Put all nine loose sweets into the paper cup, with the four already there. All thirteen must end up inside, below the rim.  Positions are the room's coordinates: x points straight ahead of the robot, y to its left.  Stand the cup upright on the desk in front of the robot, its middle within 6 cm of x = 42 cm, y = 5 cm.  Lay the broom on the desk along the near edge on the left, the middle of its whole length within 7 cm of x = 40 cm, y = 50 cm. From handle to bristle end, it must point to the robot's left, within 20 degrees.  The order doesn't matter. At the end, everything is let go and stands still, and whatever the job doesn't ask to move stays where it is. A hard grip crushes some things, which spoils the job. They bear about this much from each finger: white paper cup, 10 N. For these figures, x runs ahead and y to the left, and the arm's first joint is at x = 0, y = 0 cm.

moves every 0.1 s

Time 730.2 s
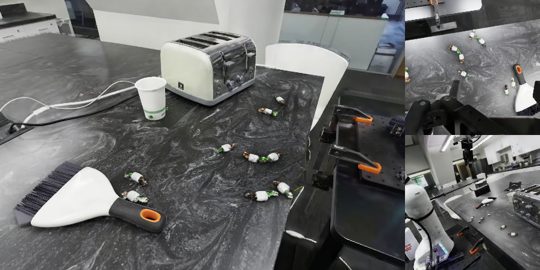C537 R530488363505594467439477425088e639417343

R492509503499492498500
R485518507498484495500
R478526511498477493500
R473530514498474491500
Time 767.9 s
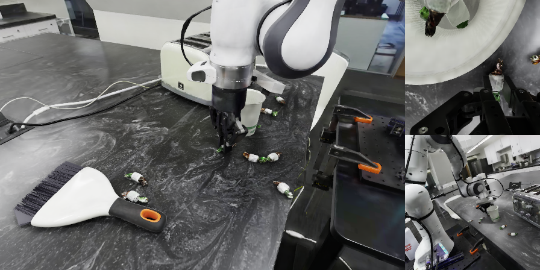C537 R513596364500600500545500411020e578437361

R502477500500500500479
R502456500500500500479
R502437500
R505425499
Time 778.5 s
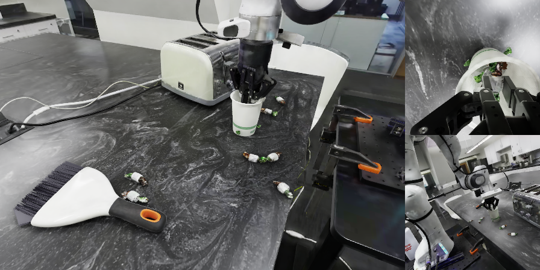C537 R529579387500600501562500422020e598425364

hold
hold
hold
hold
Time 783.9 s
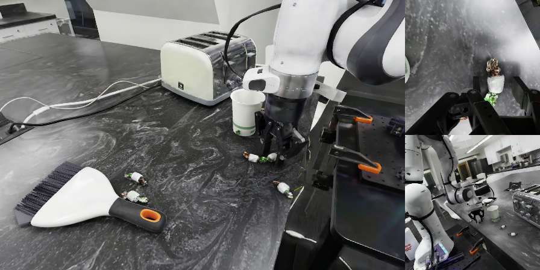C537 R541597355501600500547500412044e585431356

R500500500500500500460
R500499500500500500460
R500499500500500500460
R500499500500500500469
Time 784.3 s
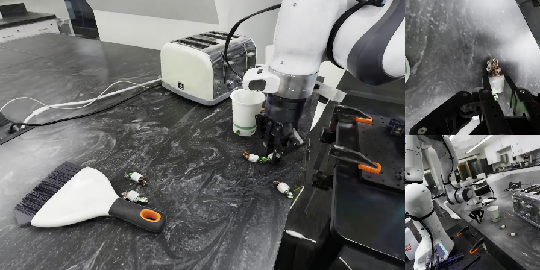C537 R541597355500600500547500412021e585431356

R500499500500500500477
R500499500500500500479
R500478500500500500479
R500458500500500500479
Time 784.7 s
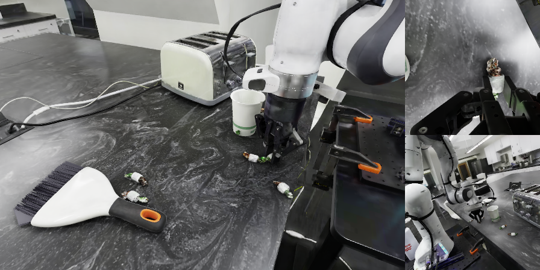C537 R540596354500600500547500412021e587430356

R501438503
R504423509501502499490
R505423525502508499490
R504428537502513499490
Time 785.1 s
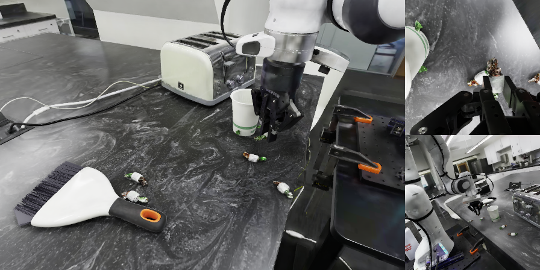C537 R535578356499600499542499409020e603422353

R502444544502515499490
R500459546501515498490
R497471542499514498490
R492480541498515498490
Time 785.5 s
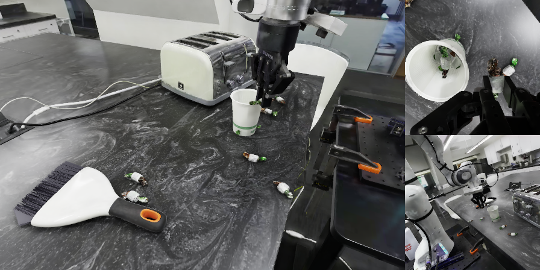C537 R533566370498600501528502404020e614418349

R489486541498516498490
R487490539498516498490
R488506535498516497490
R489520531498514497490
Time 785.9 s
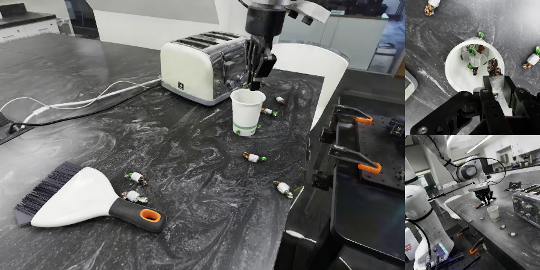C537 R529563382497600502512502401020e612419353

R492529525498512496490
R494533516498508497490
R494532509498504499490
R496529503
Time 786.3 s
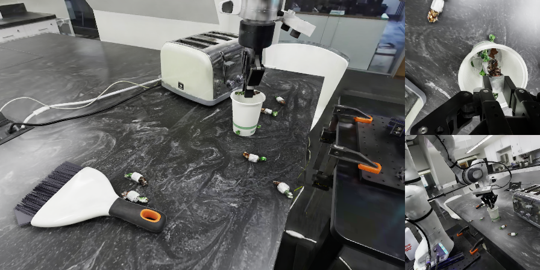C537 R528571386500600500504500400020e605422360

R497523501
R498518502
R498514502
R498512502
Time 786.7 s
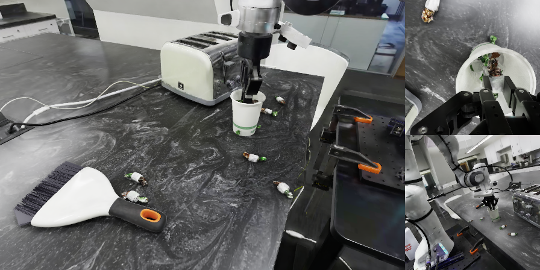C537 R528576386500600500503500400020e600424363

R498512502
R498512501
R498511501
R498508500
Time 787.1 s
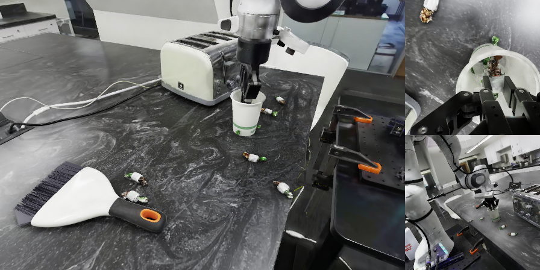C537 R528579387500600500503500400020e598425365

R498505500
R498503500
hold
hold
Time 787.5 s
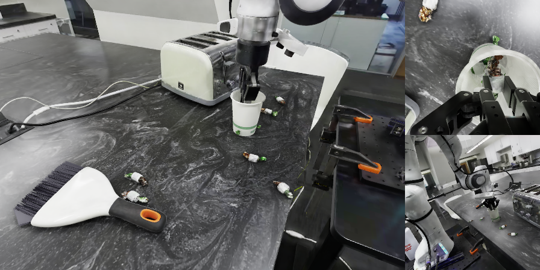C537 R527580387500600499503499400020e597426365

hold
hold
hold
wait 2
R501499500500500500514
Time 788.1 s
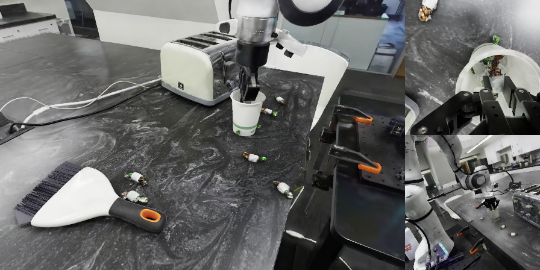C537 R527580387500600499503499400020e597426365

R501499500500500500509
R501477500500506500509
R502456500500511499500
R503442486500515499500
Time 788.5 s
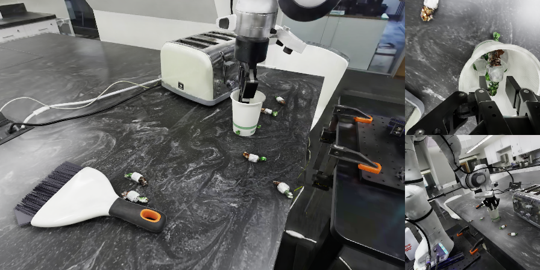C537 R526576388499600500498500400029e599425363

R506434469500517499500
R508448453500516499500
R513467443499515498500
R517484443499514498500
